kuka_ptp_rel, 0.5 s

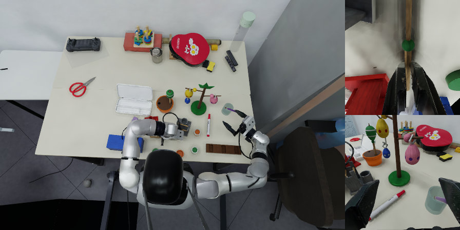R joints -35 -86 65 27 99 -31 61, 324 -279 151, 69 71 -17, 72 -70 -1, 82. L joints -104 19 -102 2 -82 73 -14, 240 45 16, 2 16 -99, -100 1 -2, 7. Camera -5 -18 1004, 35 2 -94, 6 -100 0

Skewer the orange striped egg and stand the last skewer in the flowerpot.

R: GRIP(82.6)
L: PTP_REL {A1 -7.08, A2 2.92, A3 1.61, A4 -3.53, A5 -2.58, A6 2.06, A7 -3.85}
L: GRIP(0.0)
